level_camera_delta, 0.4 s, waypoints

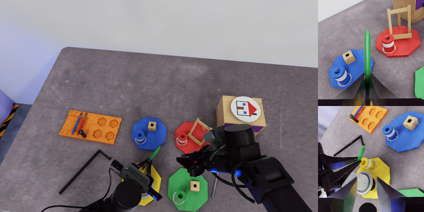R 64 583 169, -77 59 24, 62 62 48, 27. L -40 643 175, 40 45 80, 80 25 -55, 7. Camera 782, -1 86 51, 100 1 0

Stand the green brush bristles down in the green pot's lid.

R499500501500500501499 L544499480511503481493
